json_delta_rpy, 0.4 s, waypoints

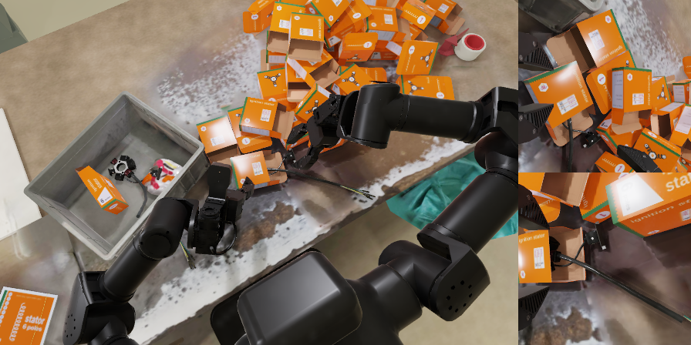R 389 -248 126, 17 41 -90, -93 38 0, 69. L 389 -63 156, 48 -43 -76, -67 -75 0, 41. Camera 133 19 981, 28 -17 -94, -51 -86 0

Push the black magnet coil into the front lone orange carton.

{"done": true}
